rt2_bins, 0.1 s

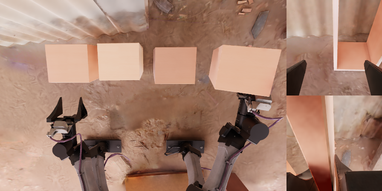R 430 -402 310, 99 -11 3, -11 -96 25, 11. L 307 313 201, 100 0 0, 0 -100 2, 87. Camera 490 -37 999, -20 4 -98, -1 -100 -3

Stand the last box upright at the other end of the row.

0 130 132 125 131 127 130 255 128 128 128 128 128 128 0
